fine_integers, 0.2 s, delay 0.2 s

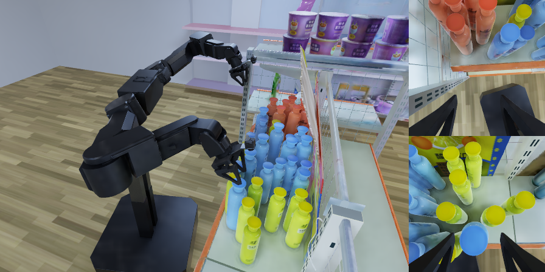R 544 -402 247, 59 -16 -79, -26 -97 0, 58. L 560 238 300, 46 -14 -88, -29 -96 0, 54. Base. Camera 498 -962 770, -10 82 -56, 99 12 0
54404,-40250,24747,28701,-3713,9832,5802,56029,23826,29975,29417,-4348,7527,5437,0,0,0

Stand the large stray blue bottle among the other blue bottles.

54393,-39919,24801,28743,-3595,9855,5838,56029,23826,29976,29429,-4351,7545,5606,-4,1,-6
